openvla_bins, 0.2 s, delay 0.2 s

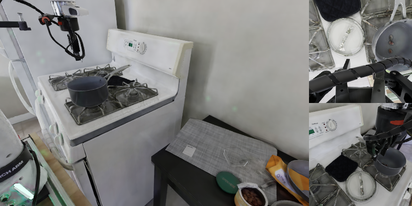R -368 -219 717, -3 85 53, 52 47 -72, 45. Camera 404, 2 -86 -52

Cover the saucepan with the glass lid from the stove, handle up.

121 141 151 127 152 142 130
